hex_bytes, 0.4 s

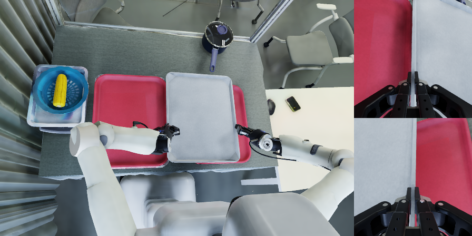R 496 991 277, -31 77 56, 94 35 4, 8. L 150 991 264, 25 77 59, 94 -34 4, 8. Camera 1140, 19 94 29, 98 -19 0

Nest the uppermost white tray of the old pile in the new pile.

899ACD744800800800FFF76DABD8EF800800800FFF
